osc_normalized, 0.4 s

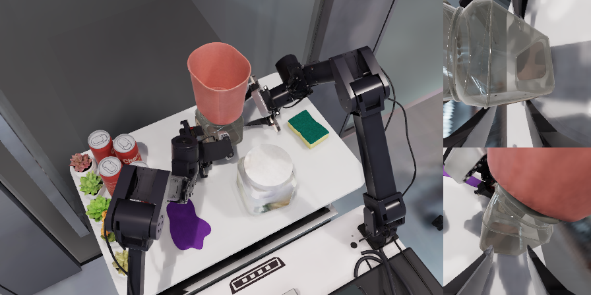R 454 -192 57, 19 90 -38, 89 1 46, 51. L 448 -59 56, 71 -55 -45, -53 0 -85, 48. Camera -153 191 1035, 47 -25 -85, -47 -88 0

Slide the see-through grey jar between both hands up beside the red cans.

[-0.053, 0.178, 0.001, 0.040, -0.003, 0.016, -0.15, -0.044, 0.175, 0.008, 0.045, 0.000, 0.077, -0.09]
